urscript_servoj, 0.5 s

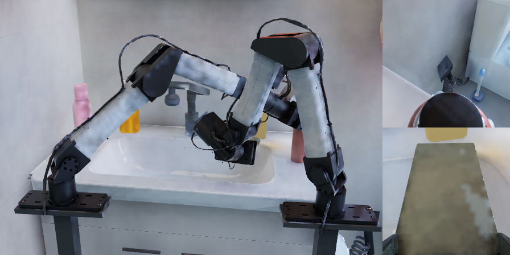R joints 58 108 36 15 61 53, 294 -115 165, 89 -24 -40, -26 -97 0, 65. L joints -61 141 117 -5 -2 -1, 331 -291 257, 44 -75 -49, -86 -50 0, 92. Camera -853 -76 659, 93 9 -35, 9 -100 0
servoj([1.0174, 1.8765, 0.6324, 0.2579, 1.0689, 0.9212]) # right
rq_move(85) # right
servoj([-1.0732, 2.4615, 2.0394, -0.0835, -0.0284, -0.0142]) # left
rq_move(16) # left

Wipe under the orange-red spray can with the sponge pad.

rq_move(189) # right
servoj([-1.0732, 2.4646, 2.0394, -0.0897, -0.0237, -0.0109]) # left
rq_move(120) # left
